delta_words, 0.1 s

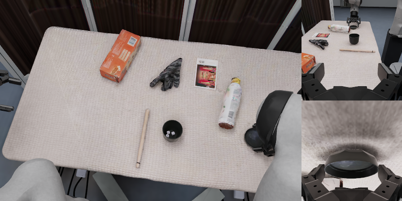R 393 1040 344, -69 71 11, -15 0 -99, 85. L -429 814 410, 94 34 -6, -6 -1 -100, 85. Camera 1059, 0 90 43, 100 0 0

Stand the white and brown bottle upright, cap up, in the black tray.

R right 12 up 22 near 2 tipaway 0 L open 1
